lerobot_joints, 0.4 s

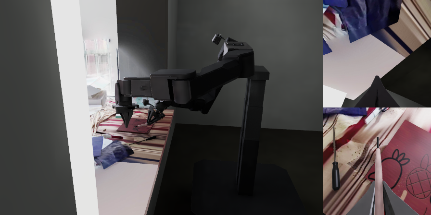R joints -23 3 46 -94 -14 -17 71, 443 49 56, 53 32 -79, 51 -86 0, 11. L joints 82 -53 -89 75 78 -33 -89, 479 379 182, -4 17 -98, -82 -57 -6, 0. Camera 158 1499 686, 14 -93 -34, -99 -15 0
{"right_j1.pos": -23.4, "right_j2.pos": 3.3, "right_j3.pos": 45.6, "right_j4.pos": -94.2, "right_j5.pos": -13.9, "right_j6.pos": -17.3, "right_j7.pos": 71.0, "right_grip.pos": 11, "left_j1.pos": 81.6, "left_j2.pos": -53.1, "left_j3.pos": -89.1, "left_j4.pos": 74.8, "left_j5.pos": 77.6, "left_j6.pos": -32.6, "left_j7.pos": -88.5, "left_grip.pos": 0}

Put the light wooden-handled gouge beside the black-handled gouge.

{"right_j1.pos": -27.5, "right_j2.pos": -1.6, "right_j3.pos": 49.6, "right_j4.pos": -88.1, "right_j5.pos": -16.9, "right_j6.pos": -10.9, "right_j7.pos": 68.8, "right_grip.pos": 0, "left_j1.pos": 81.6, "left_j2.pos": -53.1, "left_j3.pos": -89.1, "left_j4.pos": 74.8, "left_j5.pos": 77.6, "left_j6.pos": -32.6, "left_j7.pos": -88.5, "left_grip.pos": 0}
